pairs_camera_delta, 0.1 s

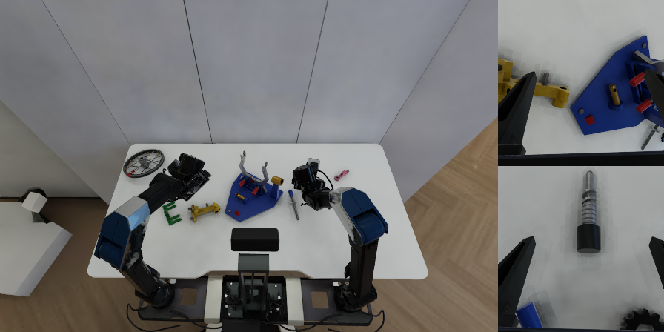R 240 53 1050, 17 -25 95, 98 17 -13, 96. L -178 67 942, 14 3 99, 72 -69 -8, 95. Camera 951, -1 -57 -82

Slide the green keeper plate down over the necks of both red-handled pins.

R: position x=+0 y=+0 z=+3 rotation rx=-0.4 ry=+0.0 rz=-0.2 grip=+1 | L: position x=-22 y=+9 z=+2 rotation rx=-4.5 ry=-0.2 rz=-8.9 grip=+2
